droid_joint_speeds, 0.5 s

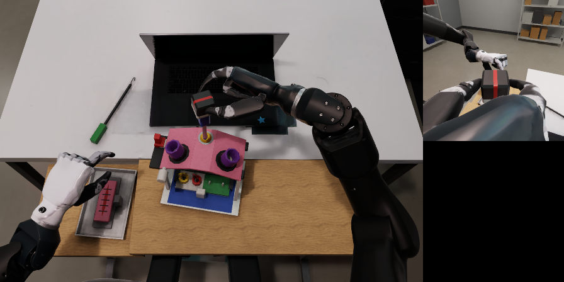R joints -67 -25 25 14 20 23 41, 489 24 354, -41 88 -25, 90 43 1, 35, tips 10 90 163, 11 147 178, -5 101 117, -19 108 113, -38 117 110. L joints -16 60 -36 -27 23 16 23, 417 228 188, 59 -56 -59, 59 -21 78, 38, tips 10 100 159, 11 161 162, 26 112 111, 34 109 111, 57 108 108. Camera 133 -19 880, 47 4 -88, 9 -100 0

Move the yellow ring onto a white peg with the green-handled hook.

[-0.02, -0.03, 0.06, -0.01, 0.04, 0.00, -0.04, 1.00, 0.000, 0.000, 0.000, 0.000, 0.000, 0.000, 0.000, 0.000, 0.000, 0.000, 0.000, 0.000, 0.000, 0.000, 0.000, 0.19, -0.15, 0.37, 0.18, -0.45, -0.16, 0.10, 0.30, 0.000, 0.000, 0.000, 0.000, 0.000, 0.000, 0.000, 0.000, 0.000, 0.000, 0.000, 0.000, 0.000, 0.000, 0.000]
